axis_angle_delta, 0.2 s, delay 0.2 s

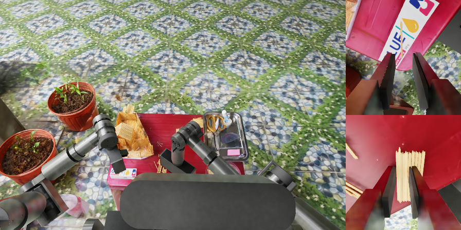R 420 24 15, 1 0 -100, -59 -81 -1, 12. L 435 278 94, 0 1 -100, -87 -49 -1, 16. Camera -37 25 987, 65 2 -76, 3 -100 0

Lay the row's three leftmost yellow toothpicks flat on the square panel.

right position: -0.3 0.0 0.0; gripper: 2.1
left position: -0.1 0.1 -0.3; rotation: -0.33 0.87 0.36 0.2
